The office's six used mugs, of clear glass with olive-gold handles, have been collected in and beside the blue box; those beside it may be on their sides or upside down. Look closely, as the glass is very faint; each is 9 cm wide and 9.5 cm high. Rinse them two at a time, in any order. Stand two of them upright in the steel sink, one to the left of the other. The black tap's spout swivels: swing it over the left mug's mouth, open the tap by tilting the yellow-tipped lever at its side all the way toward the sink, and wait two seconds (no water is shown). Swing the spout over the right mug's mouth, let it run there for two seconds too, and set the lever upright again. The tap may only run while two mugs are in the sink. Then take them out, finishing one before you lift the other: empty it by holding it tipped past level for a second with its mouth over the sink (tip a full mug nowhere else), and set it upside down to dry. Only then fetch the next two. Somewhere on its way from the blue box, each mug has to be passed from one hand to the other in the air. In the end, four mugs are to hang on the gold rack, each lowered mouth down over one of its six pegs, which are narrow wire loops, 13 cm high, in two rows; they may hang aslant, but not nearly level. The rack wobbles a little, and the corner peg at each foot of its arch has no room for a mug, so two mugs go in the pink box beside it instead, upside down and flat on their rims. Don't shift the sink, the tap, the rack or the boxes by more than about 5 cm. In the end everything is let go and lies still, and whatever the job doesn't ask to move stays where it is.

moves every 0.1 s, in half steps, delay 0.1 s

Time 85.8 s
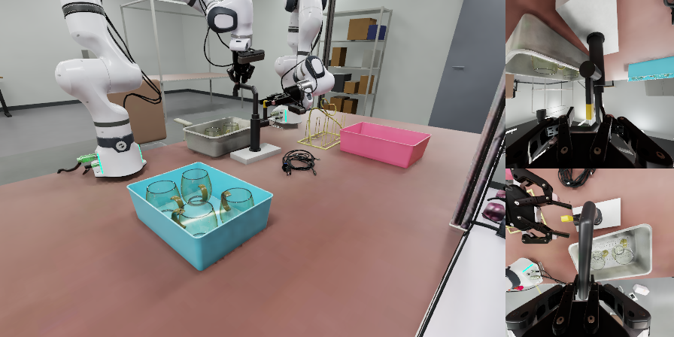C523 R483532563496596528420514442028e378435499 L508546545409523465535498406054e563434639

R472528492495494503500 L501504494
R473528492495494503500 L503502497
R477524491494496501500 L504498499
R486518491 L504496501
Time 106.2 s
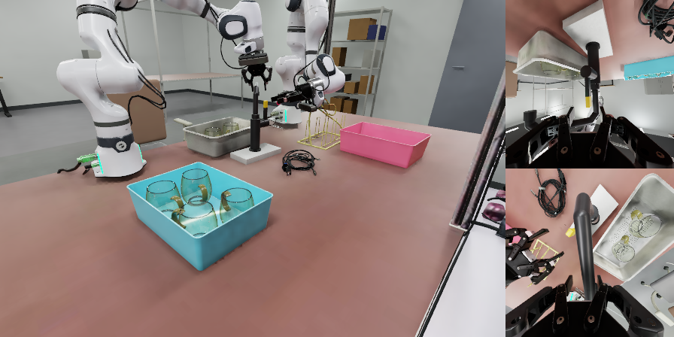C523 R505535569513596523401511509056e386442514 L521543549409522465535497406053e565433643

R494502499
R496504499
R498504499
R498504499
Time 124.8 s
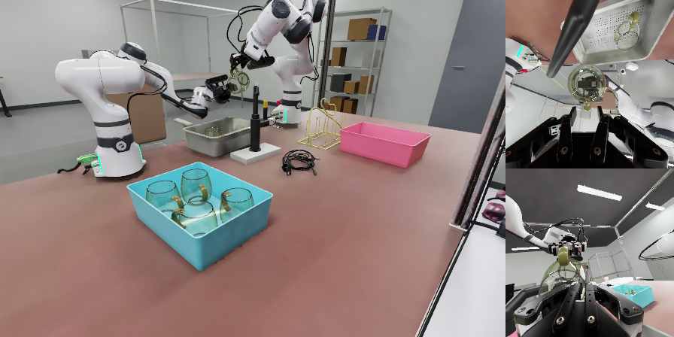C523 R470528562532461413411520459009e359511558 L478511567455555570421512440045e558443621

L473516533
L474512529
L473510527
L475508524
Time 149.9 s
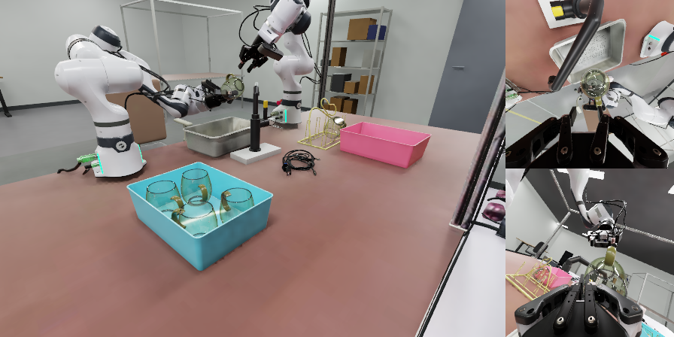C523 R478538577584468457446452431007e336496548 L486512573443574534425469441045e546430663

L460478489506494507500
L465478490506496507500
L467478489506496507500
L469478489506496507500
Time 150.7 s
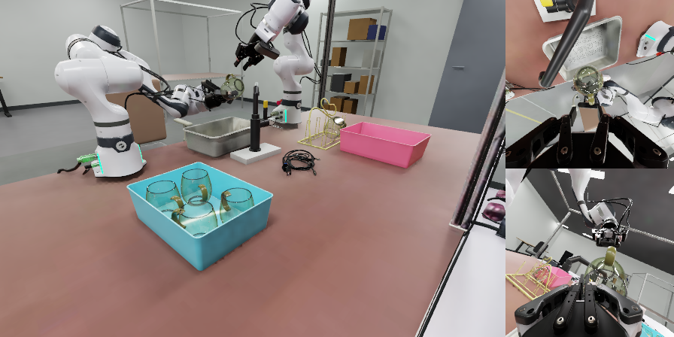C523 R478538577584468457446452431007e336496548 L481509572439572534428469438045e547430662

hold
hold
L503500503
L503500503
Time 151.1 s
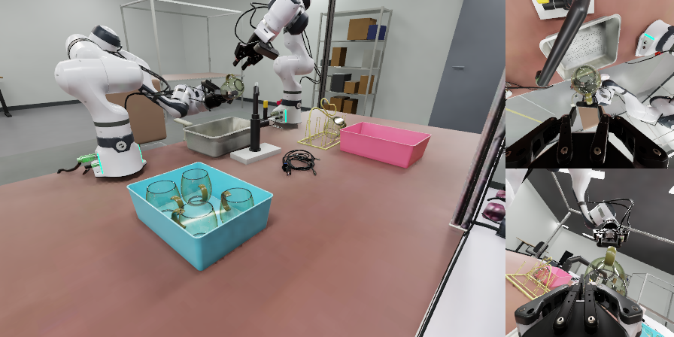C523 R478538577584468457446452430007e336496548 L480509571439571535428469438045e547430661

L503500503
L503500503
L503500503
L503500503
L503500503
L503500503
L503500503
L503500503
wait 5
L499504504501500498500
L493508506
L482522510506496492500
L468534514512494489500
L455548519513494487500
L448556516513494487500
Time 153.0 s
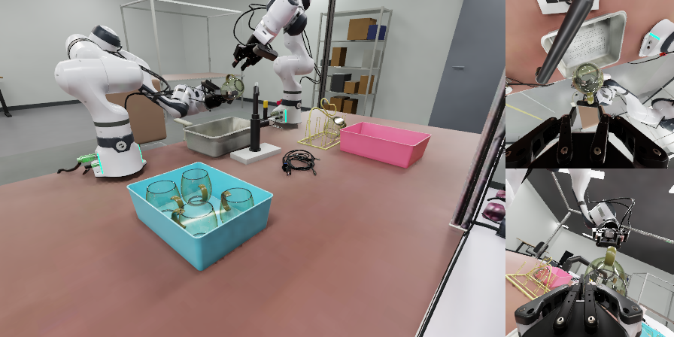C523 R478538577584468457446453430007e336496548 L478511574440571537429474435045e546430661

L459546508510496491500
L464546504507498494500
L467542501505500497500
L471538499
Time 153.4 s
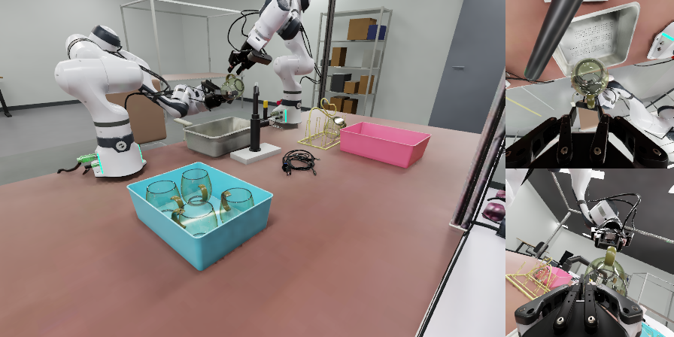C523 R478538577584468457446453430007e336496548 L474516577442572538429480432045e546430660

L469536501
L471532501
L473530500
L473526500
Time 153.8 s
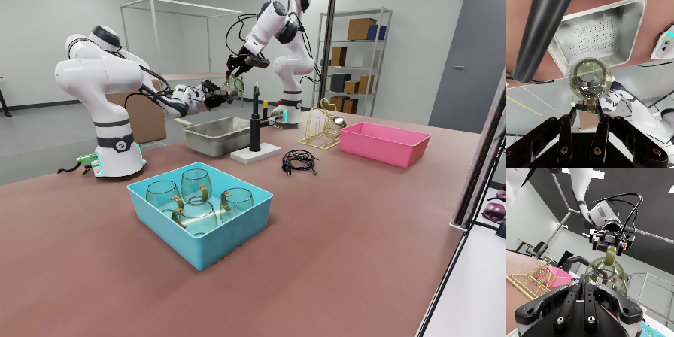C523 R478538577584468457446453430007e336496548 L471520578443572539429481432045e546430659

L473526500
L471524499
L475522498
L476520495
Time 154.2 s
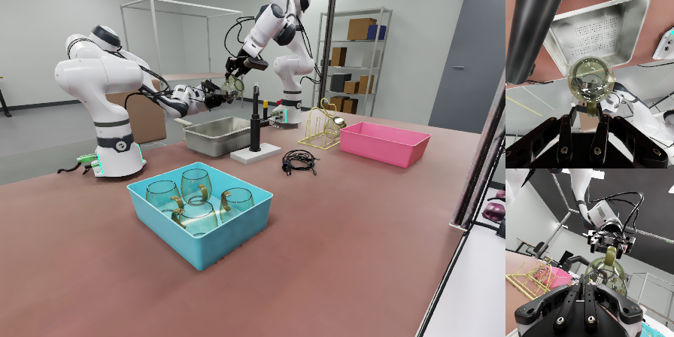C523 R478538577584468457446453430007e336496548 L470522579444573539429481432045e546430659

L476518495
L478516495
L478514495
L480512494
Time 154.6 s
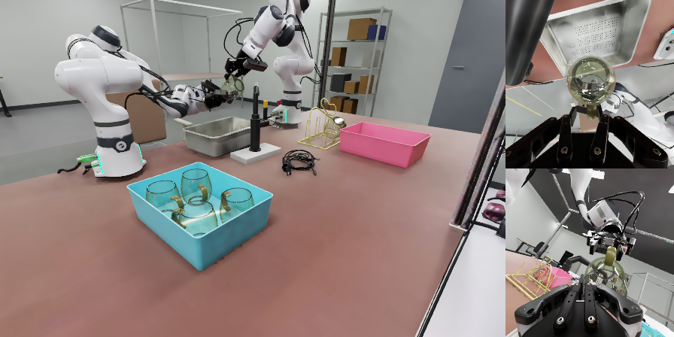C523 R478538577584468457446453430007e336496548 L469523580444573539429481432045e546430658

L480512492
L482510492
L482510494
L488504494502500501460
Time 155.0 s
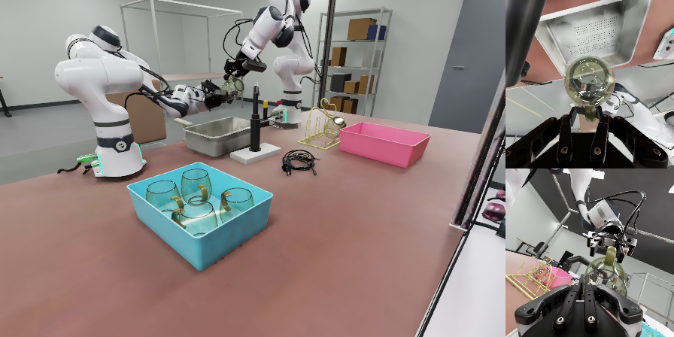C523 R478538577584468457446453430007e336496548 L468524580443573539429481432045e546430658

L493500496502500501460
L497494495500500500460
L499492496500500500473
R497500497 L504496501500502498483
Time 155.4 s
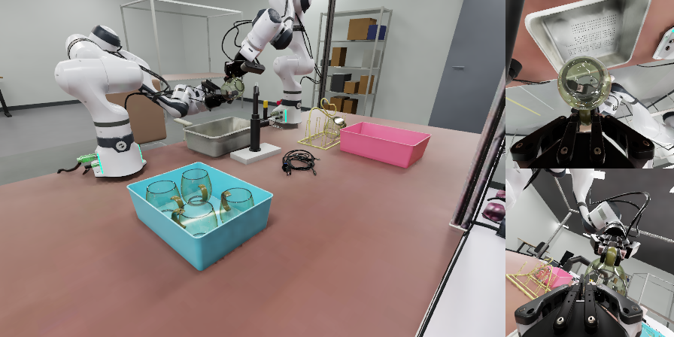C523 R478538577585468457447452430007e336496548 L466525579442571539430481432017e546431656

L504496501500502498483
L505496503500502498483
L505496503
L505498503
L505498503
L505498503
L507500503
R500504498 L507500503
R500504500 L505500505
R500504500 L505502505
R500506500 L505502505
R498506500 L505502505
R498506500 L505502505
R498506500 L505502505
R498506500500500500537 L505502505
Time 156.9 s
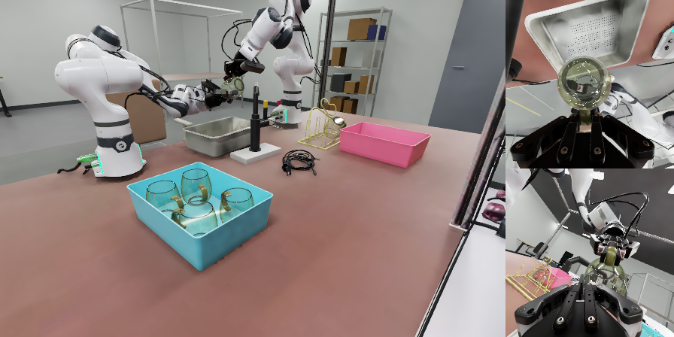C523 R478537577584468457446453430007e336496548 L466524579443572539429481432017e546431655

R498506500500500500537 L505502505
R498506500500500500537 L505502505
R500504500500500500526
R500502500502500500513 L498498492
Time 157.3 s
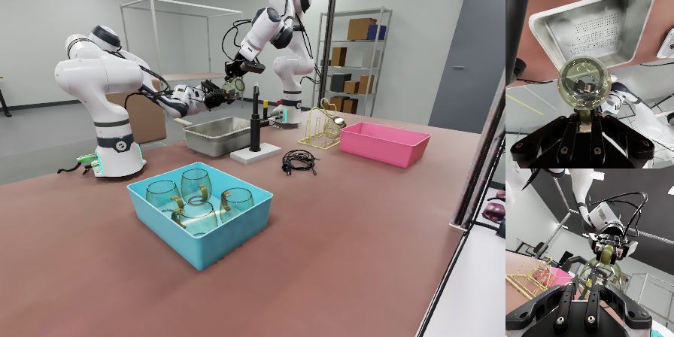C523 R478538577584468457446452430037e336496548 L467525580444572541428483433017e546431655

L498498492
L498498492
L498498492
L498498492
L497498495
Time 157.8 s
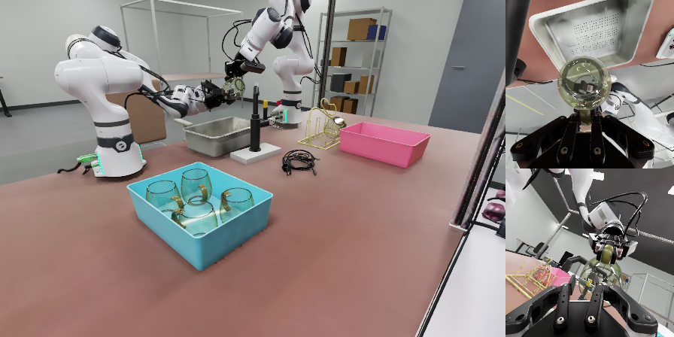C523 R478538577584467457446453430044e336496548 L467525580444572541428482433017e546431655

L497498497
L498496499
L496496501
L496496501
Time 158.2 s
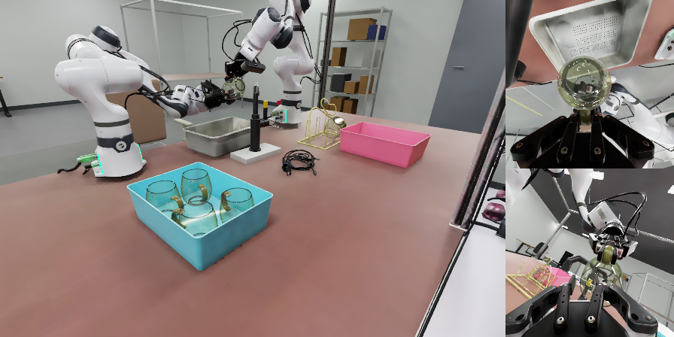C523 R478538577584468457446453430044e336496548 L467525579444572540429482432017e546431655

R493502506 L505494497
R486504509 L515492492
R464514513502502501500 L537486483
R444522513505504503500 L556478475
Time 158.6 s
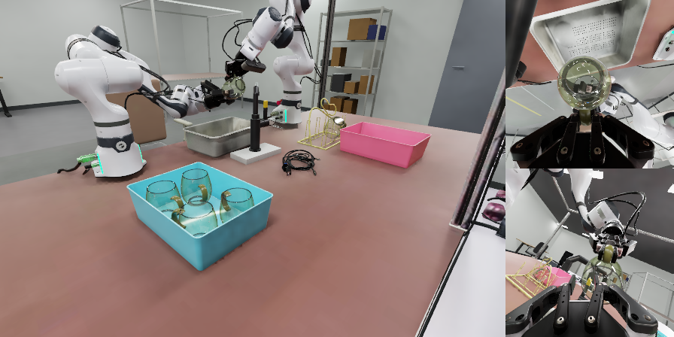C523 R476539577584468456446454430044e335496548 L468524577443572539430481431017e547430656

R445528484512510509500 L555460487498498492490
R454528453520516514500 L548446503498494484490
R468522425525520519500 L526436531495488470490
R478520405530522522500 L508432553495484460490
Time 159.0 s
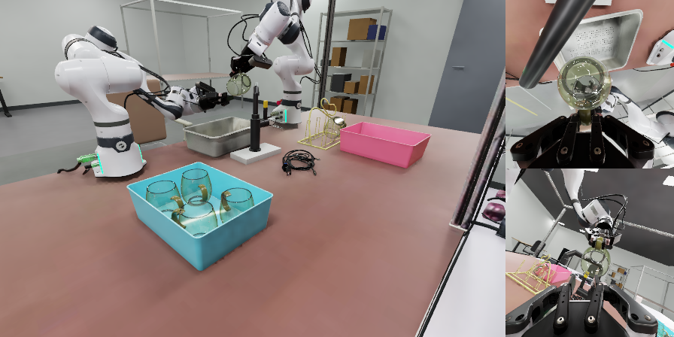C523 R469543574582473449443459429044e333495546 L474517575442573536433483428017e545431662

R481520393533524525500 L518442570491480451490
R478520390537524528500 L532452577490478447490
R475524391538522530500 L558476575490476449490
R473528391538520530500e518380453 L580496572491476451490
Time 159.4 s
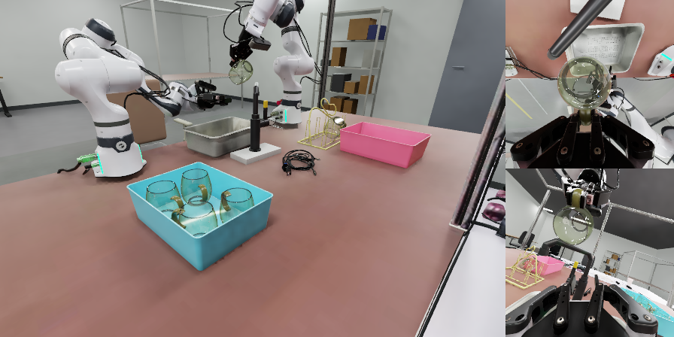C523 R467544561577485438437465431044e333489544 L474508583453584529438492422017e540432676

R471534392540520532500e521380448 L597514564494476456490
R471536394540520530500 L607520555495478460490
R474538395540520530500 L611526546496480464490
R474540395540520532500 L612532540494480464490
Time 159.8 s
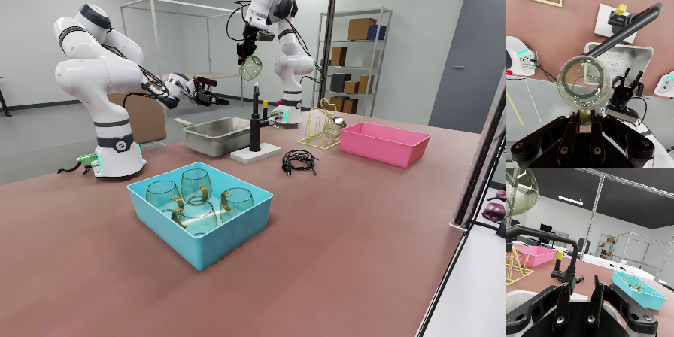C523 R465545545569505427431473433044e334475538 L486508592469593520448501414017e534438695

R474542395542522531500 L611538534494480464490
R472546396543522533500 L610544530496480464490
R470548398545522533500 L608546524496480464490
R469552401545522535500 L609548518496480464490
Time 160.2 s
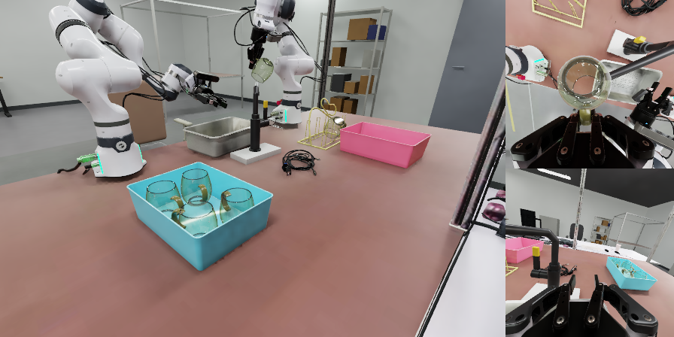C523 R464546531560522423426479436044e337465532 L497512596480597516456506410017e532443703

R469554401545522535500 L608550512494480464490
R467556403545522535500 L606554506491480463490
R468560405545522535500 L605556502491480463490
R466560407545522535500 L605558502491482461490
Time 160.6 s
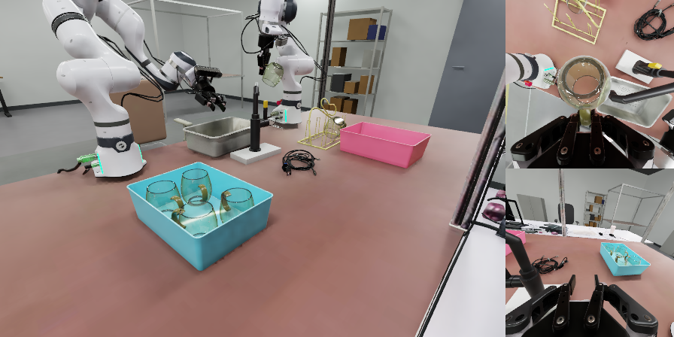C523 R463548516547544423419485443044e342452521 L510520598491599513467510406017e529447708

R467560409544520537500 L605558502493482461490
R469558411542518538500 L605558500493482461490
R471556412541518536500 L604556498493482461490
R474554414538516532500 L604556498493482461490
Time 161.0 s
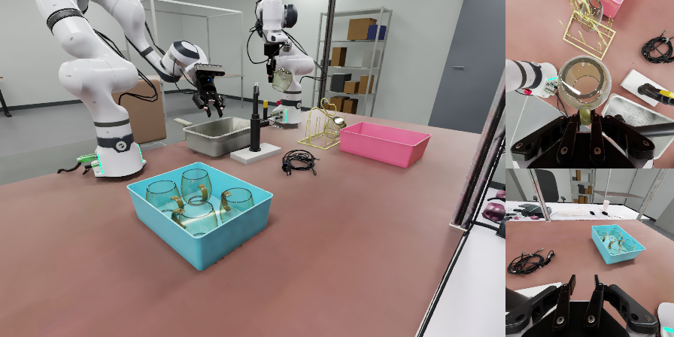C523 R461552500528568432413489453044e346444509 L523530599506599510480511403017e524451711

R476552413536516531500 L604554498493484461490
R474550414534514531500 L604554498493484461490
R474550414533512529500 L602552499493484461490
R474550414533512527500 L602552499495486460490
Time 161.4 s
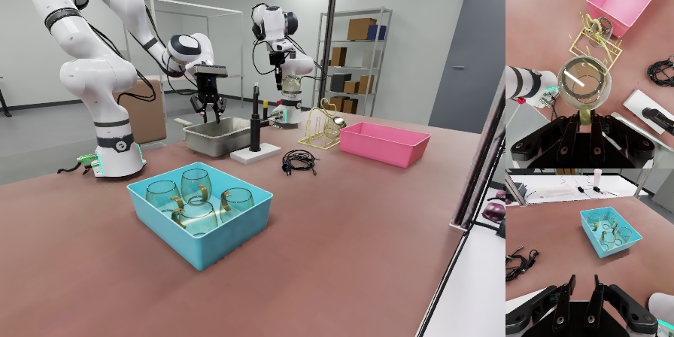C523 R460554487515580442409489460044e347441504 L534538598517598509490511401017e520454711

R474550414531510526500 L602550499495486460490
R474550414531510526500 L602550497495486462490
R473550412529510526500 L600548497495486462490
R475552409529510526500 L600548495497486462490
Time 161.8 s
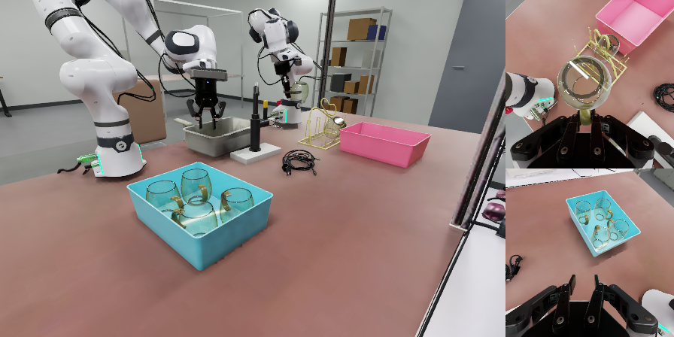C523 R457556474505589455406488467044e350439500 L545547598530595509502509400017e514456709

R475552409528510524500 L596548496499488461490
R477554411528510524500 L593550495499488461490
R475554411526508525500 L587550496500490465490
R478552413526508523500 L581550495501490467490
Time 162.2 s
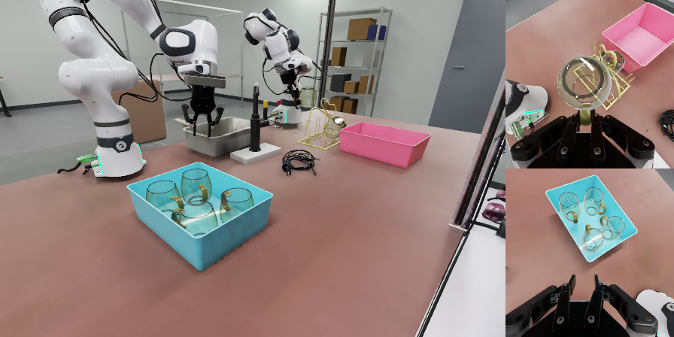C523 R454560457494595469404485474044e356436496 L560557597545589509514503401017e506459702

R482548414526506523500 L563542498504494474490e467496440
R484546413525506521500 L545534498506498480490e477492446
R484546415525506521500 L522520497506502488490
R484546424523504519500 L507512496505504495490
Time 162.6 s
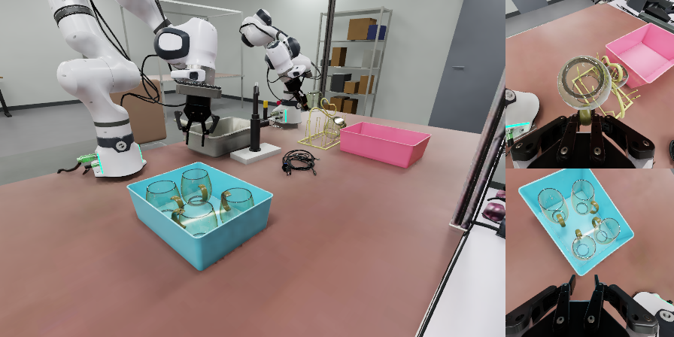C523 R451562444487597480404483479044e364434491 L569562597554583512521500402017e501461697

R486544440521502518500 L497506497505506497490
R487540452519500518500 L493506497506506499490
R487538460516498517500 L493506497506508499490
R486534466514496517500 L493506497506508499490
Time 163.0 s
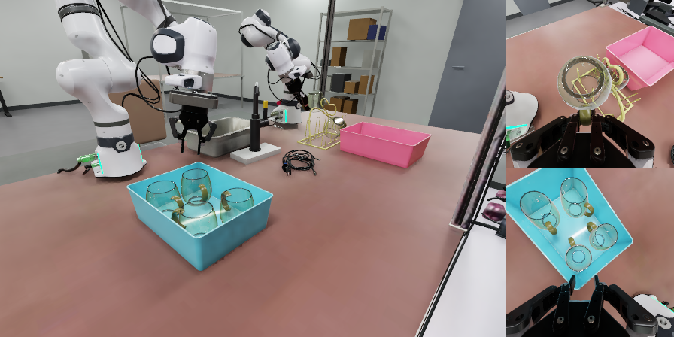C523 R450565436484598487403482482044e371432486 L570562597554583512521500402017e500461695

R485532471512496516500 L496504499506506499490e504492493
R486532475512496516500 L496504499506504499490e501496494
R485530479512496516500 L496500499
R485530481511494514500 L499496496
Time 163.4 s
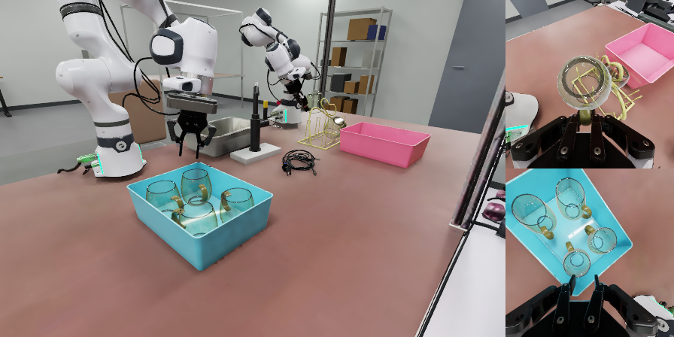C523 R450566431482598490403481484044e374432483 L569563597555583512519502402017e501460695

R485530481511494514500 L501496498
R483530481511494514500 L504496499
R484530485509494514500 L504498501
R486530491509494514500 L502498501
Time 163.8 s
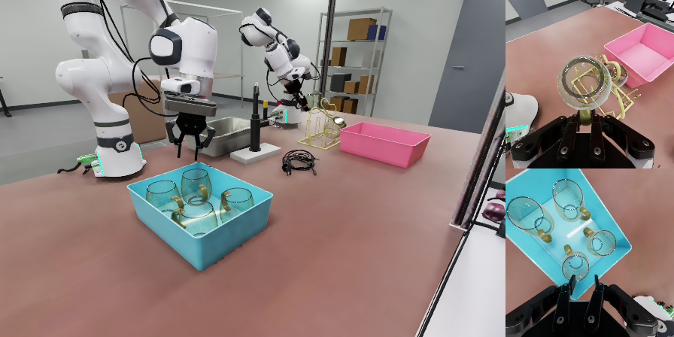C523 R450566428481598492403480485044e376432481 L569563596555583512518503402017e501459694

R486530495509492512500
R485528497509492512500
R485528497507492513500
R485526499507492513500
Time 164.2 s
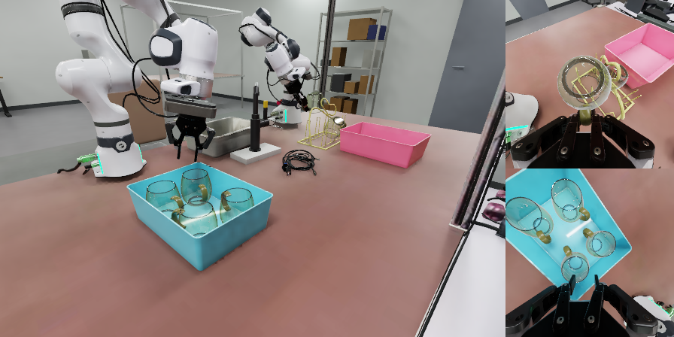C523 R449566428481598493403480484044e377432480 L569563596555583513519503402017e500460693

R489524498507494511500
R494520499504496507500
R498512499
R498504499
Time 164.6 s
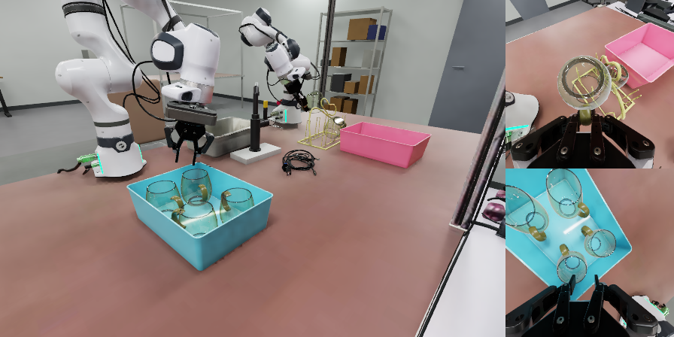C523 R448570428476597496405476481044e380432477 L569563596555583513519503402017e500460693

R498498499
R498494499
R495494497
R495494497
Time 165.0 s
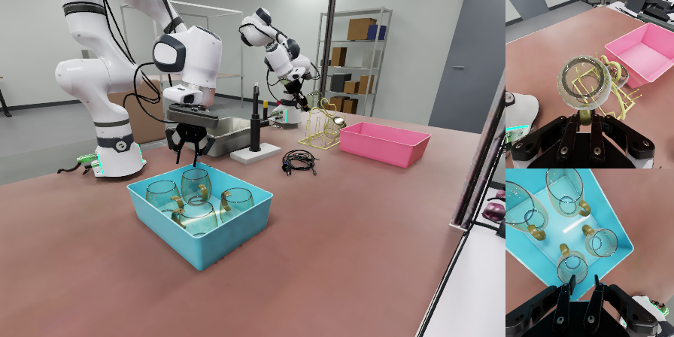C523 R448570428476597496405476481044e382432477 L569563596555583513519503402017e500460693

R495494497
R496494499
R496494499
R496494501
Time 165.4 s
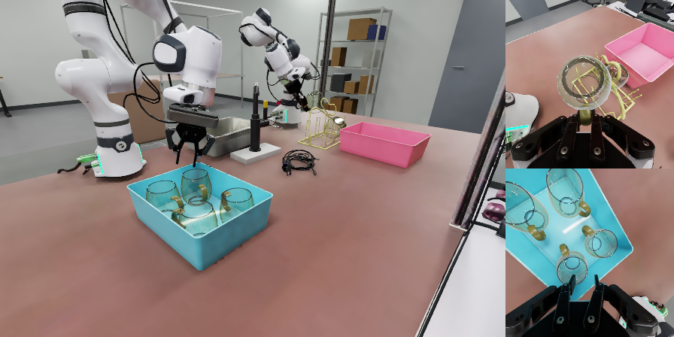C523 R448570428476597496405475481044e381432477 L569563596555582513518503402017e500460694

R496494501
R496496501
R496498501
R497502503
R497504503
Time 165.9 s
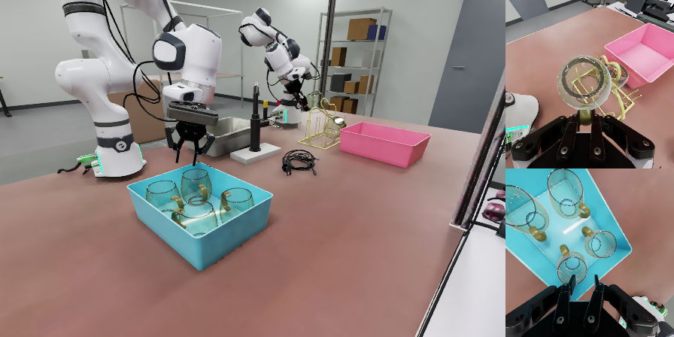C523 R448569427476597495405476481044e381432477 L569562596555582513518503402017e500460694

R497504503
hold
hold
hold
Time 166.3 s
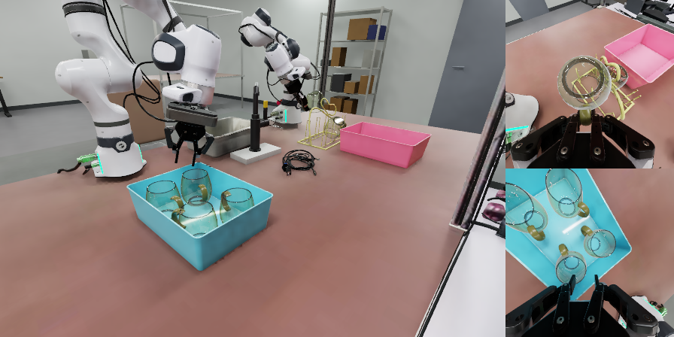C523 R448570428476597495405475481044e381432477 L569562596555582513518503402017e500460694

hold
hold
L500508502498502500490
L500514502498502499490
L503532503497502497490
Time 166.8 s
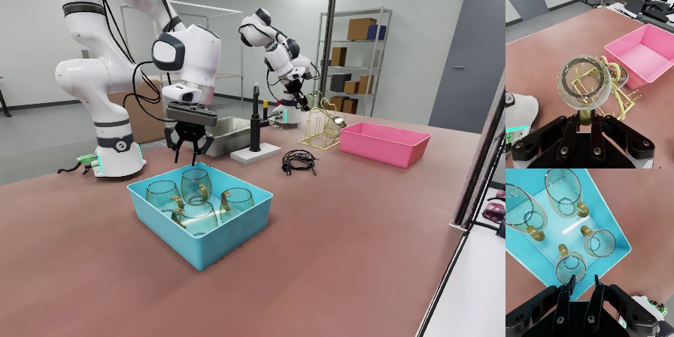C523 R448569428476597495405475481044e381432477 L569562596556582513518503402017e500460694

L507550504496502493490
L511564504494500491490
L515574505494498491490
L514576505
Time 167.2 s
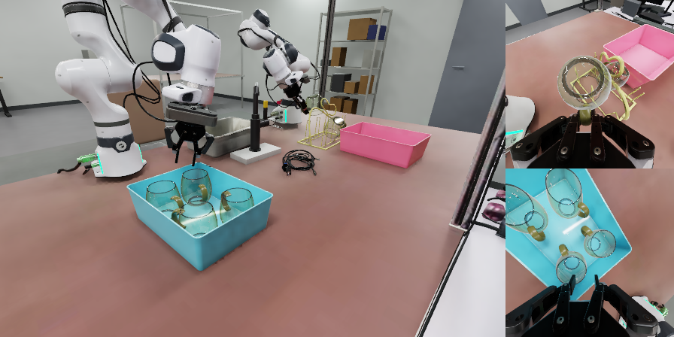C523 R448570428476597495405476481044e381432477 L570568597560579511516502401017e498462693

L509576504499496504490e490480430
L503574505501496514490
L499570504503496520490
L495568505505496523490
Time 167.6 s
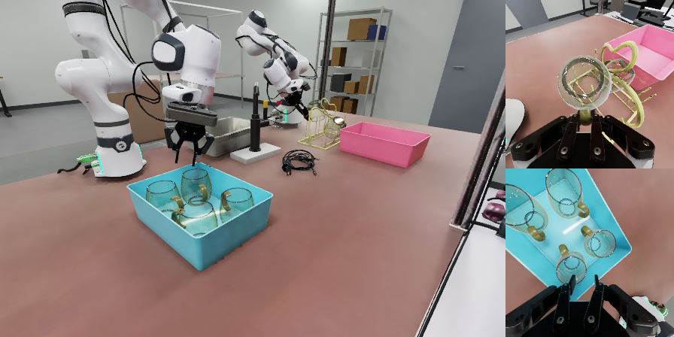C523 R448570428476597495405476481044e381432477 L573576598563577511516501401017e494464686

L491566506506496525490
R500506498 L485562506504496526490
R499512496 L480558503502498526490
R498526492 L476550502499498523490
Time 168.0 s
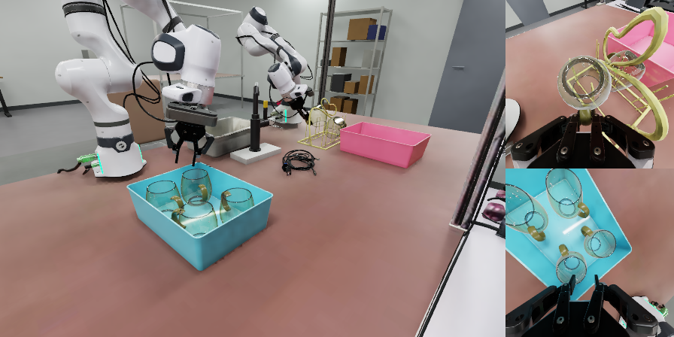C523 R448570427476597495405476481044e381432477 L576583598557580515517506402017e495460675

R497540486 L476546502499498521490e527462449
R495552487 L476538502496498519490e524470462
R493562487 L477532499495500515490
R493562489 L479522497497500513490
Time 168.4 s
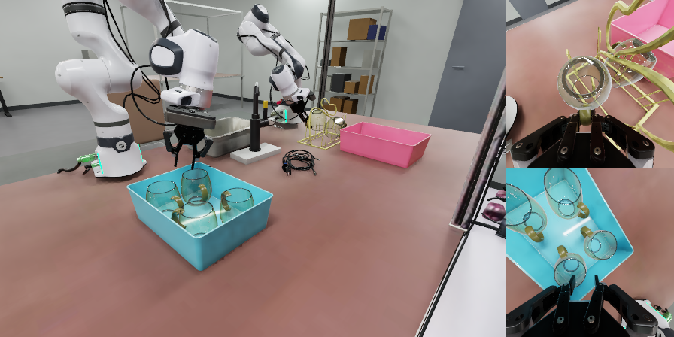C523 R447574427477597493405476481044e382432476 L575587599553583516518507402017e495458670

R496558491505502503500 L479518497496500511490
R496552493 L478516495496500511490
R498546492 L478516495496500511490
R498538492 L478516495496500511514
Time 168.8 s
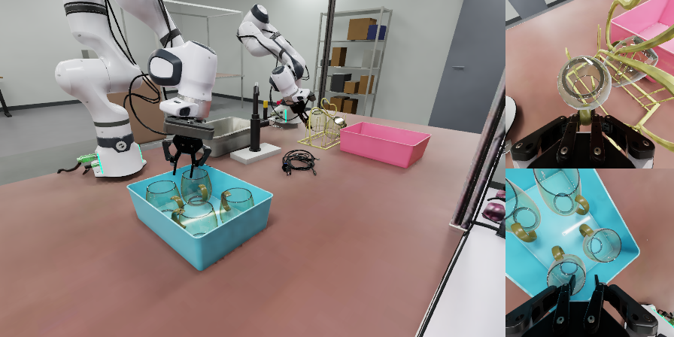C523 R445580426477597493405476481044e385433473 L575588599553583515517507402017e496458669

R498532492 L479514499496498511513e514484491
R501526494 L482512502498498509513e511488493
R501522494 L488508503499500506500
R501518494 L493500504
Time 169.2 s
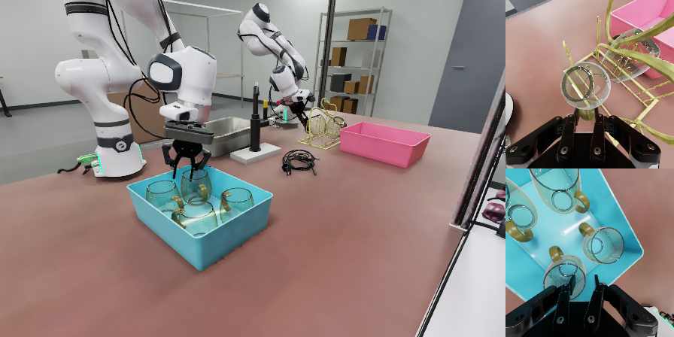C523 R445582426477597494405476481044e387433471 L573589598549586514517506402030e497457668

R501518494 L492492502
R501518494 L485474499
R503516493 L477458497
R503512495502500501460 L464440496e496516587
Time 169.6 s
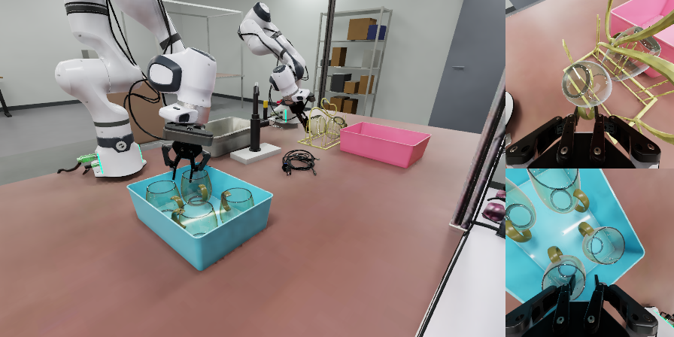C523 R445583426476597494405476481044e388433470 L572588598548587514518506402030e498455670

R505506495502500501460 L459428493e493526600
R507500496502500500460 L462422488502502491500
R507496496500500500472 L472416484501504487500
R503494497500500500488 L486424483499502486500
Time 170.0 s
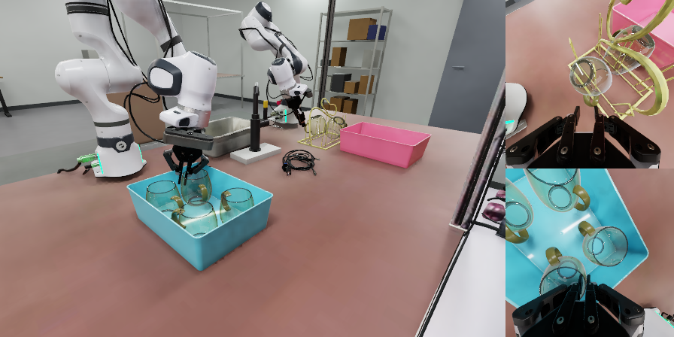C523 R446584425476597495405476481008e389434468 L564581598543589516518509402030e500455678

R499498502500498502492 L495434487498502484500
R497490503500498502492 L503450493498500484500
R497484503500498502492 L507460496499500486500
R497466503 L508466498499500486500
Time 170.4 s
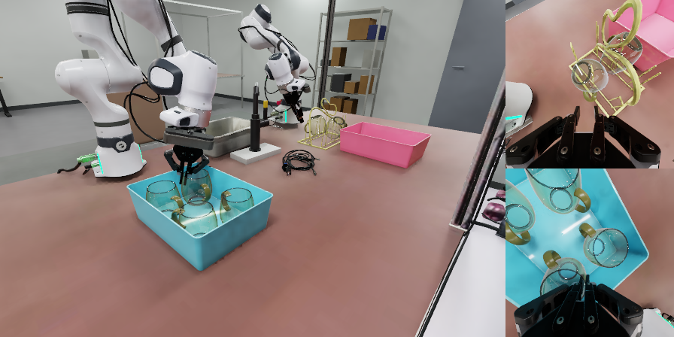C523 R446584425476597495405476482008e389434468 L563577596544589515517508402030e499456683

R499446502 L508468498499500486500
R501428504 L508468498499500488500e479538534
R501416506 L508468498499500488500e477540534
R500416510 L507472496499500488500
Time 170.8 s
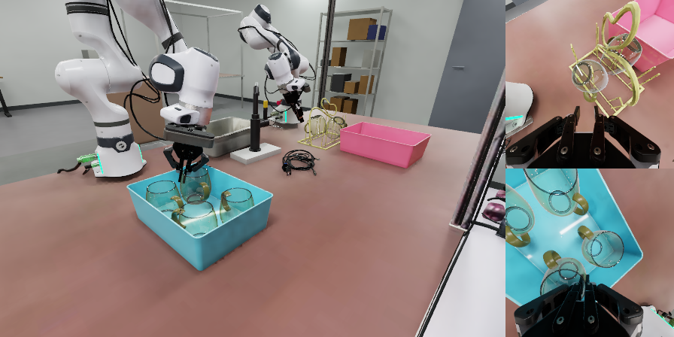C523 R445581424474596495405474482008e388434470 L563576596544588515517508402030e499457684

R499422515 L507478496497500488500
R498432517 L507486496498500492500
R498442519 L506494499
R498450519503498495492
